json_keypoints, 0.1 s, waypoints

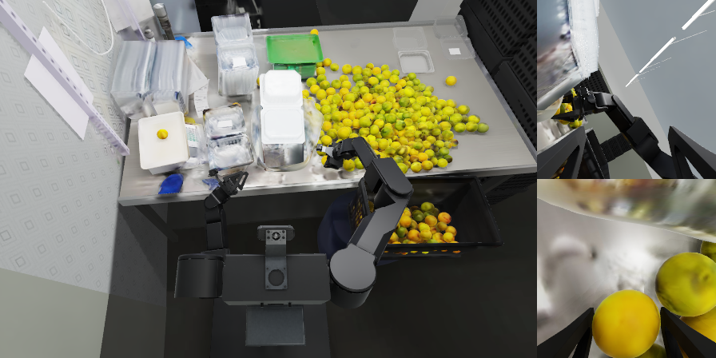R 577 -260 242, 21 33 -92, 96 -23 14, 56. L 431 112 379, 54 -72 42, -44 18 88, 71. Camera -123 24 1403, 46 -1 -89, 0 -100 1
{"right": {"points": [552.3, -299.5, 352.7, 540.5, -251.7, 236.9, 613.6, -268.9, 247.1]}, "left": {"points": [365.4, 199.4, 328.5, 410.6, 120.8, 419.3, 450.8, 104.2, 339.3]}}

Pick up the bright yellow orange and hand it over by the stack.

{"right": {"points": [550.8, -297.3, 350.8, 538.0, -251.1, 234.5, 611.2, -267.2, 244.6]}, "left": {"points": [365.4, 199.6, 329.2, 410.5, 120.7, 420.2, 451.7, 104.8, 339.0]}}
